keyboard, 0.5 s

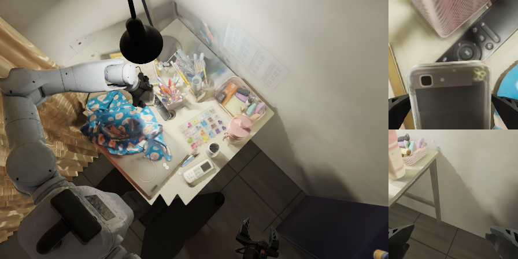R 244 1002 -165, 34 57 74, 92 -4 -40, 79. L -223 1146 377, 21 98 -3, -15 0 -99, 78. Camera 1172, 0 98 19, 100 0 0

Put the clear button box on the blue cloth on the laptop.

L> a3 r16 w1
